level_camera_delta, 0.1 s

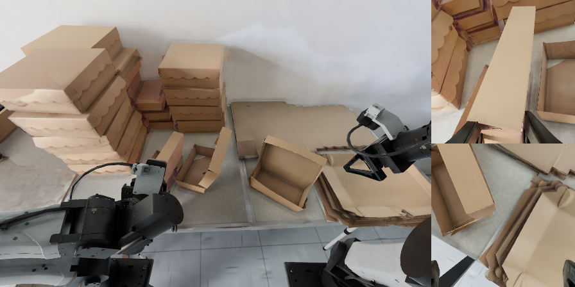R 342 361 289, -27 87 40, 84 1 54, 95. L -174 419 282, -6 34 94, 96 27 -4, 32. Camera 572, -2 72 70, 100 3 0

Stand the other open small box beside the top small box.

R500500500500500500499 L497506503504497502497
